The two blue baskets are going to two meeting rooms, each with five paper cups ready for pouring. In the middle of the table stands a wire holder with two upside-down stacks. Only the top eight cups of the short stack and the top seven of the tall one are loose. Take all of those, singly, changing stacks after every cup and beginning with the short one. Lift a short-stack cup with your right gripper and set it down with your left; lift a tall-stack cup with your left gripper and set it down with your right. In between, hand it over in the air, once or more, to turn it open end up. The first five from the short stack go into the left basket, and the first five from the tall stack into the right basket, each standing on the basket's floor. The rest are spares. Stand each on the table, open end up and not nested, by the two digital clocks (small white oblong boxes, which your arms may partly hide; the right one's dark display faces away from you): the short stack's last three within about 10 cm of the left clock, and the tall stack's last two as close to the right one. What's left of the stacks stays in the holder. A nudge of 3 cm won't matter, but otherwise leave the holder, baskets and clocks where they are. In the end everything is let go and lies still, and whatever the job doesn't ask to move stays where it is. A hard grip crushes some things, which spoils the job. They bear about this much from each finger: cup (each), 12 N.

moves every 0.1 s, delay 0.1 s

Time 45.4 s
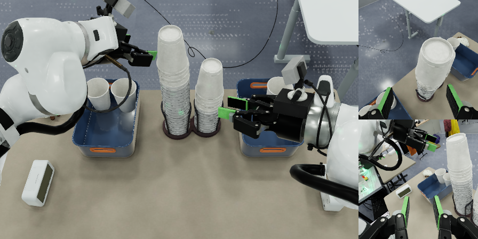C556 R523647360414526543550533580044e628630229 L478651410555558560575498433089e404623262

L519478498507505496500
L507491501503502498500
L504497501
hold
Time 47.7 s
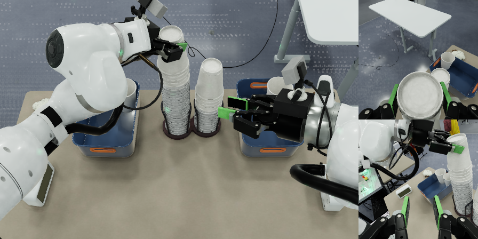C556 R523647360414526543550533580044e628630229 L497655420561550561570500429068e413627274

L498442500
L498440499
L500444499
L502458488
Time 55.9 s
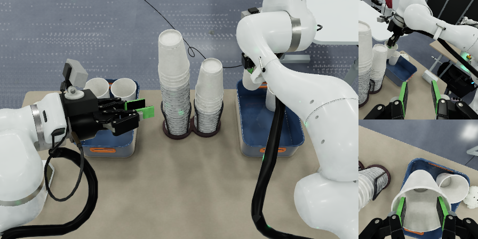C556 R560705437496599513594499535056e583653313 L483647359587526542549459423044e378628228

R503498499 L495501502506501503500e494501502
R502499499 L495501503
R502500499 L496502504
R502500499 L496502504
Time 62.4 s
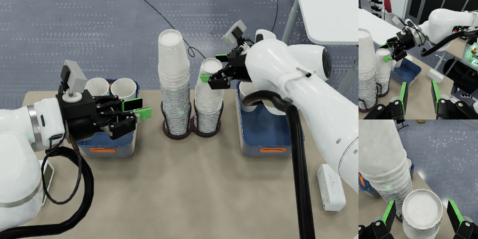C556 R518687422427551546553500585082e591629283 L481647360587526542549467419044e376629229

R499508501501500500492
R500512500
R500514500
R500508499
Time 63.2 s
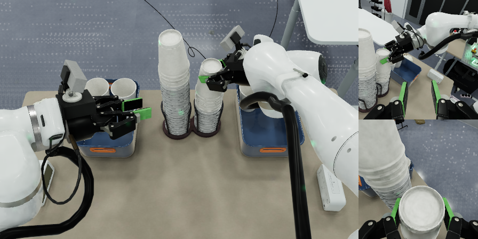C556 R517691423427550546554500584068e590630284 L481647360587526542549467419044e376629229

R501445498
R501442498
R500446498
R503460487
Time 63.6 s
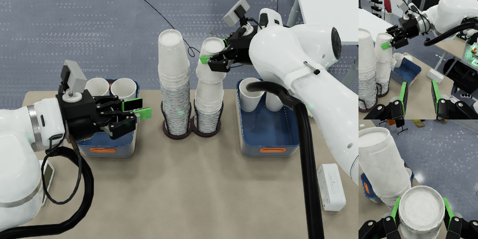C556 R517667423427550547554499584068e593628279 L481647360587526542549467419044e376629229

R506472476
R509490459489505508500
R508499451478510515500
R503504457475511517500
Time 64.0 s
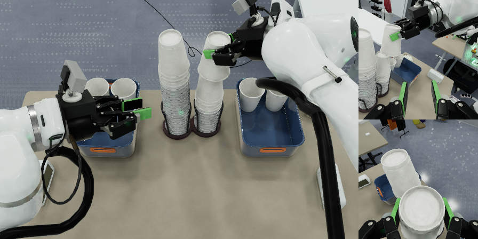C556 R519657411426550545557514581068e597625270 L481647360587526542549467419044e376629229

R497501469476511517500
R491501478476511518500
R489501480476512517500
R489499480476512517500
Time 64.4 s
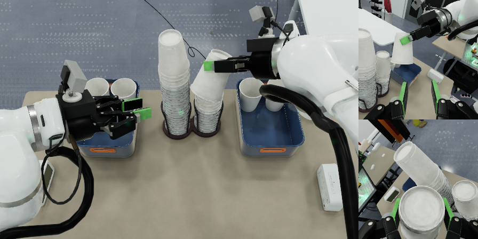C556 R518658399420546539560556557068e600623261 L481647360587526542549467419044e376629229

R488498480476511517500
R490500481476511518500
R490500481476512518500
R489499480477512517500
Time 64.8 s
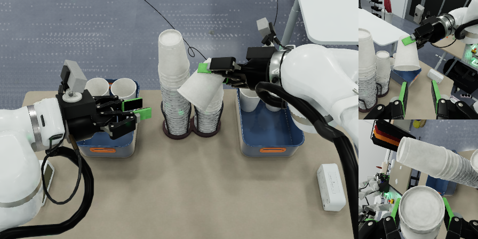C556 R513658391416539537549585520068e602623257 L481647360587526542549467419044e376629229

R489500480476512517500
R489500480476512517500
R490500481476512517500
R490500481477512517500
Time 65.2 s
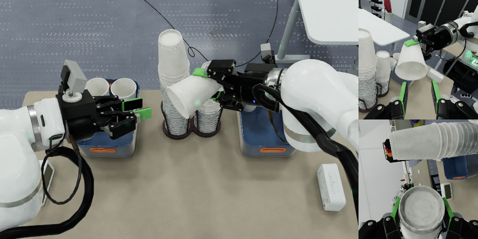C556 R509658384414533539529594484068e604622252 L481647360587526542549467419044e376629229

R491500482478511516500
R494501486484508512500
R495500490489505508500
R498500496495503504500
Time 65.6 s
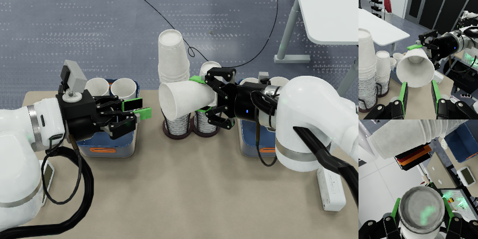C556 R505658377413527542502587450068e606623246 L481647360587526542549467419044e376629229

hold
hold
hold
hold
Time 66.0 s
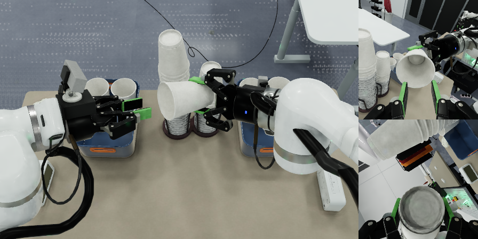C556 R505658376413526543500585448068e606623246 L481647360587526542549467419044e376629229

L513506510
L526511520499500501500
L533513523
L530508518
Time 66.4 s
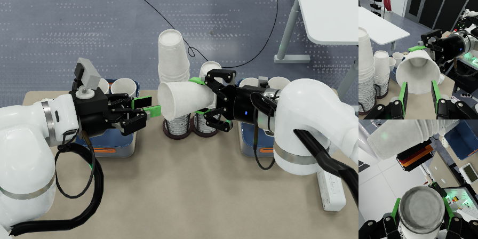C556 R505658376414526543500586448068e606623246 L486650363587527542549466419044e379627234

L515501507501500499513
L505501503501500500513
L503500502501500500511
L507502503
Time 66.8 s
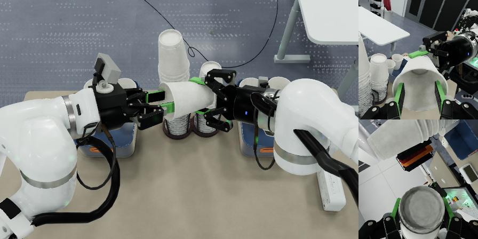C556 R505658376414526543500586448068e606623246 L494652368587527542549467419056e385624241

L512503505
L513504507
L508502504
R496498497 L504501501
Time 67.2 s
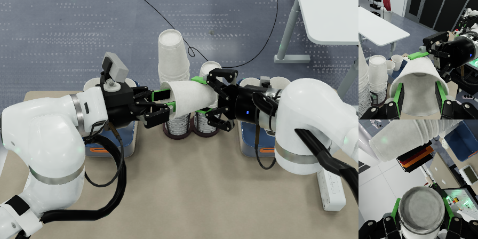C556 R506658377414526544499586448068e606623246 L498653370587527542549467419057e387624244

R495498497 L502500499
R496498497 L502501499
R496499498 L502501499
R496499498 L502501499
R497499498 L502501499
R497499498 L502501499
R497499498 L502501499
R497499498 L502501499
R497499498 L502501499
R497499498 L502501499
R497499498 L502501499
R497499498 L502501499
R497499498 L502501499
R499499498500499500521 L501501498
R500498497500499500521 L500500498
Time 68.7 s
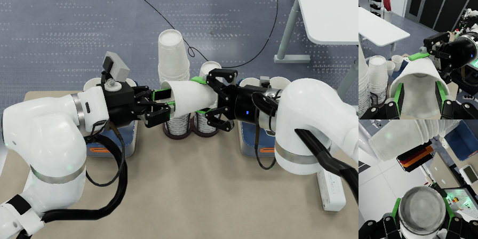C556 R505658377414526544500586448069e606623245 L498653370587527542549467419056e387624244

R511495492500500500519 L484497493499500500500
R526495491499502499509 L466492490499499501500
R530494488 L455500497494499507500
R525495490 L457511509489498513500
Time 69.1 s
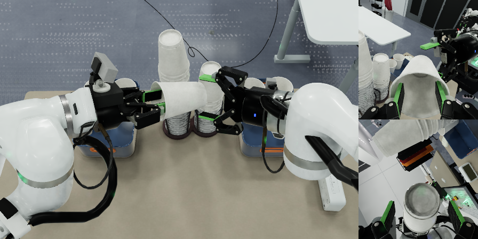C556 R510655373414526543500586448089e609623241 L490652368586529542550467420056e385624240

R518499495501500499500 L460525529484497519500
R515499496503499498500 L460528536483495522500
R512498496510497494500 L461533539483494523500
R510497496517496491500 L464534538483493523500
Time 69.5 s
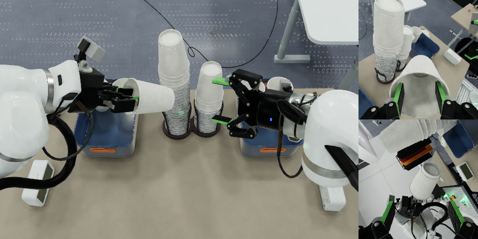C556 R516653369413526543503588452089e613625235 L473663379572559537564465431056e390624243

R507498496522494489460 L465536537484492522500
R507499495525493487460 L465536539485491522500
R507498495527492486460 L467535538485491520500
R507497495527493486468 L467536538485490520500
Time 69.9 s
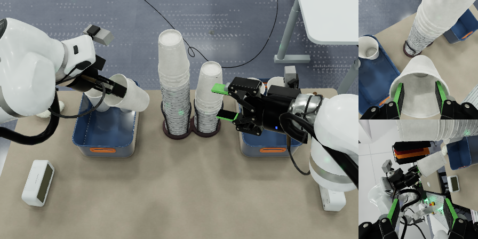C556 R518652366413526543522597487071e614626232 L458679394545585526581474447056e401624261

R507498495526493486479 L466536539486489520500
R507498495527493485489 L466536539486488520500
R506498495527493486500 L468534537486487518500
R506498496527493486500 L468532536487487516500
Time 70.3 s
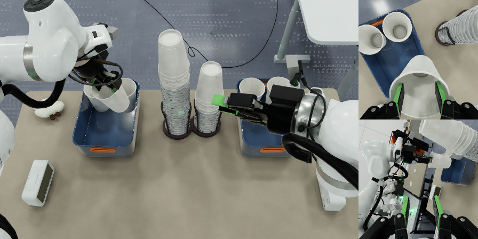C556 R520650363413526543540587529044e616627229 L445696410516598511593489466056e409631284

R506499496527493486500 L476520526491490512500
R507497496526493486500 L483511518494493508500
R507497495525493486500 L491500506497497504500
R507498496525493487500 L494498501
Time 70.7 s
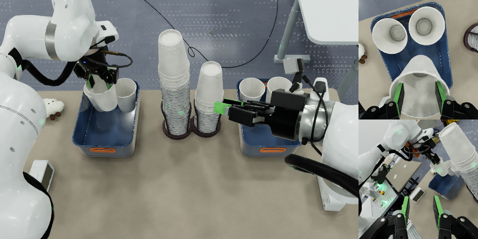C556 R521648361413526543549558565044e618628226 L437706419500600500598500478056e414643302

R505499498518495491500 L496497499
R505501499512497494500 L497498499
R504501501506499496500 L497499499
R504501502 L497499499
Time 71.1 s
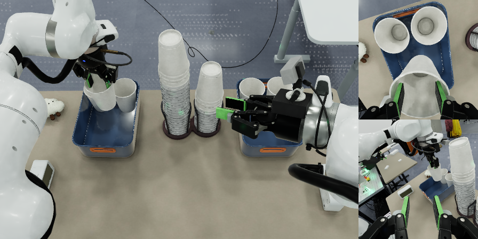C556 R522647359413526542549534580044e620629224 L436705420500600500598500479056e415644303

R503502503 L498499499
R503501503
R503501503
R503501503
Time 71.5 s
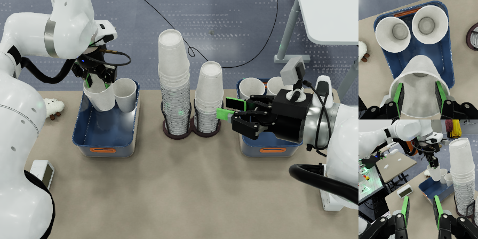C556 R522647359413526542549533581044e620629224 L436705419500600499598500479056e414644303

R502501502
hold
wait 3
L500515501501500501500
L499531501502500503500
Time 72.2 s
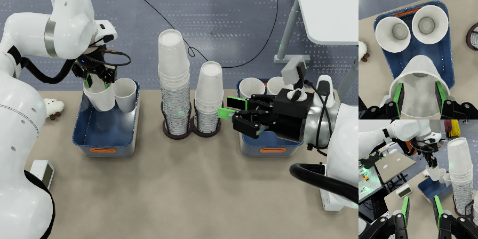C556 R523647359414526543550533580044e620629224 L436705419500600499598500479056e414644303

L499550500502500503500
L499554499
L498549500
L499544501
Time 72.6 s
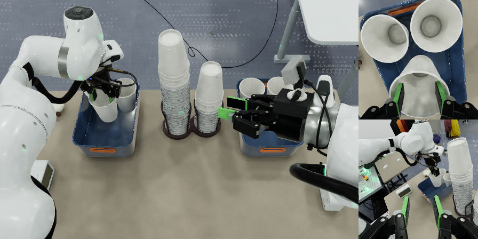C556 R523647359414526543550533580044e620629224 L435725419496600501598504478056e416643302

L501530500
L501521500
L500508500
L501504500
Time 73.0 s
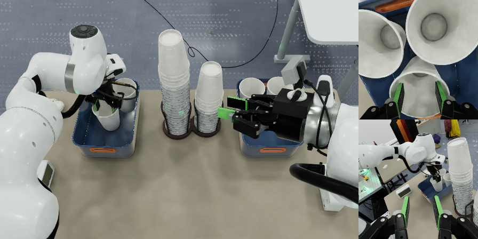C556 R523647359414526543550533580044e620629224 L435737419496600501598504478056e417645304

L501502500500499500487
L501501500500499500487
L500501501500500500489
hold
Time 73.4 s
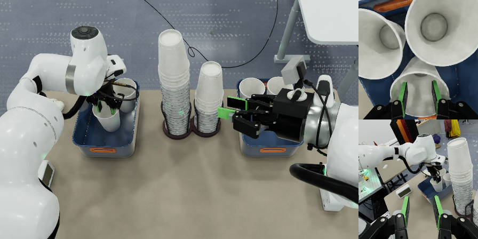C556 R523647359414526543550533580044e620629224 L435738419496600501598504479044e417645304

hold
L500500500
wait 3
L501479500
L502457499501501499500
L510443495505504497500
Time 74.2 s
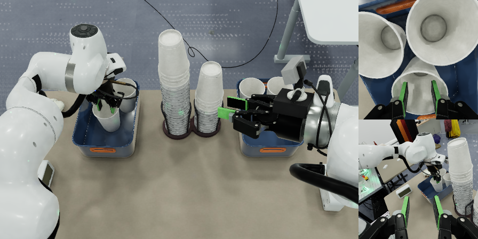C556 R523647359414526543550533580044e620629224 L436733420496600502598504478043e417644302

L517447492509506494500
L526454490514508491540
L530452489517510490540
L532450487518510489540
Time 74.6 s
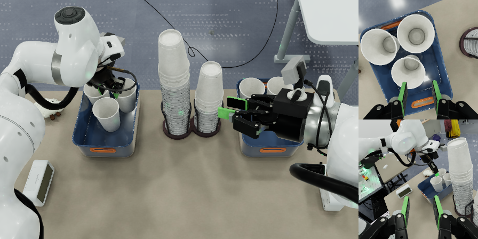C556 R523647359414526543550533580044e620629224 L444709418507598518595499469050e413635290

L532451486517510489534
L531452489517511489525
L532452489517511489517
L534451489517510489507
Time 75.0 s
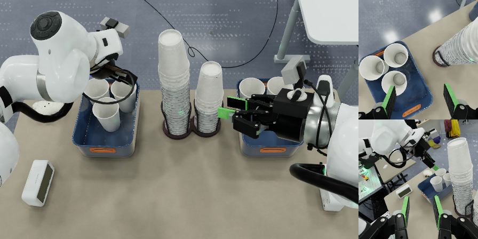C556 R523647359414526543550533580044e620629224 L458687414527588540588495453085e407626274

L534451490517510490500
L534450491517511490500
L534450492517511489500
L533453494516510489500
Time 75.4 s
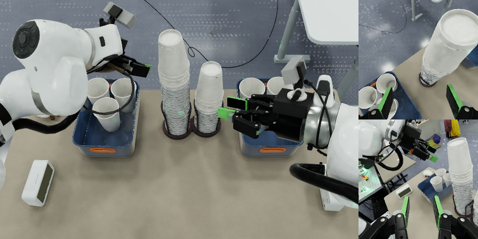C556 R523647359414526543550533580044e620629224 L471668411543572554580496441089e404624265

L532456495515509490500
L524468497511507493500
L516477498508505495500
L506491500503503498500
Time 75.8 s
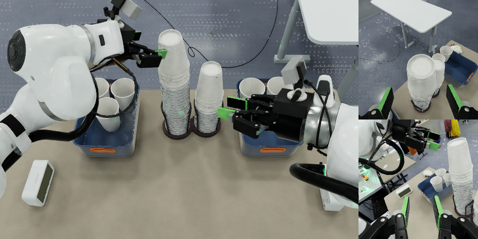C556 R523647359414526543550533580044e620629224 L484648409560552561571499430089e403623262

L503497500
hold
hold
hold
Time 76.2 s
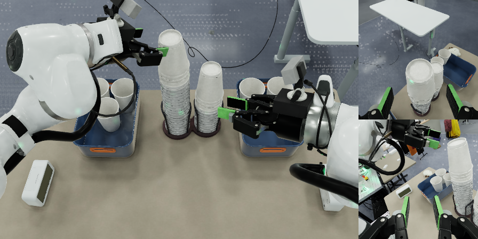C556 R523647359414526543550533580044e620629224 L485647409562550561570500429089e404623262

hold
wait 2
L510508509
L520516519
L527520526
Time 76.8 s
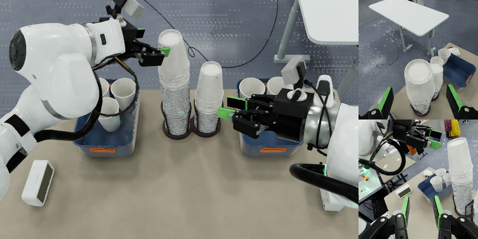C556 R523647359414526543550533580044e620629224 L487649411562550560570500428089e405624264

L526518525
L515510515501499500479
L508506509501499500479
L502506502500500500481
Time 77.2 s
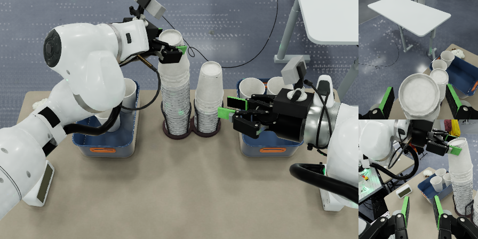C556 R523647359414526543550533580044e620629224 L496656419561550561570500429082e413627274

L501508500500500500491
L500512500
L500513500
L500510499
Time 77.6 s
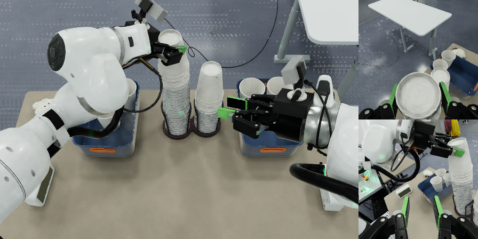C556 R523647359414526543550533580044e620629224 L496659420561550561570501429068e413627274

L500509499
L500496499
L500484499
L500460499
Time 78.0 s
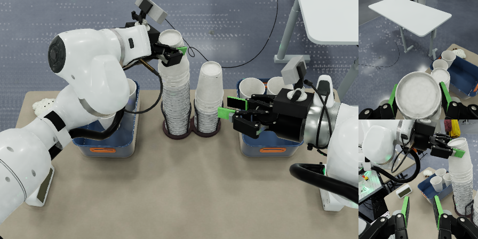C556 R523647359414526543550533580044e620629224 L496658420561550561570501429068e413627274

L499445499
L499442498
L499447499
L501461488
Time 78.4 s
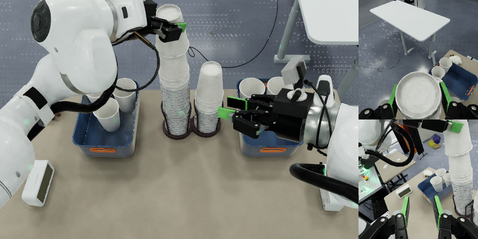C556 R523647359414526543550533580044e620629224 L496636419562550561570501429068e412627273

L502472477
L502490466489496491500
L500499463480492483500
L498508468477491482500
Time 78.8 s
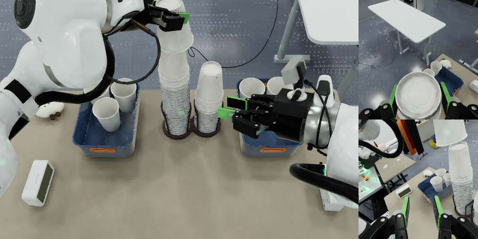C556 R523647359414526543550533580044e620629224 L497626409564551558573486432068e409625269

L501509469477491481500
L502515474477491481500
L500520478478491481500
L500522481478491481500
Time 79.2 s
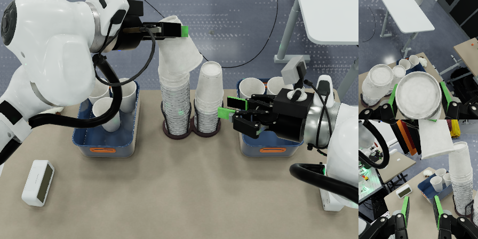C556 R523647359414526543550533580044e620629224 L498631398571550550571446455068e403623261

L501521481478491480500
L501521481477491480500
L500522481477491481500
L500522481478491481500
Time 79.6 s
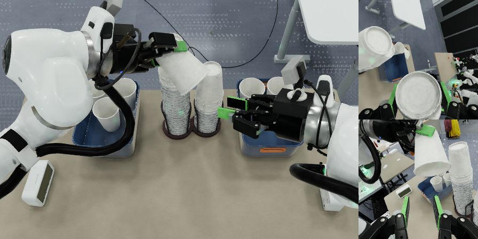C556 R523647359414526543550533580044e620629224 L498641390578544544554417488068e399623256

L500521481478490481500
L500522481478490481500
L500521482478491481500
L499520482478491481500
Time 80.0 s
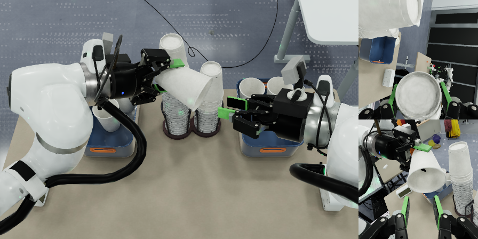C556 R523647359414526543550533580044e620629224 L499650383584536541528407524068e395623251

L500521482479491482500
L500514487485494487500
L500509491491496491500
L498503498496498495500
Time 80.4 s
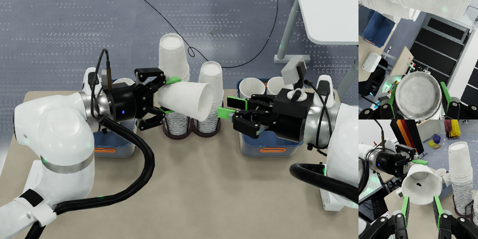C556 R523647359414526543550533580044e620629224 L499657377587527542503413550068e392623248

L499502497
hold
hold
hold
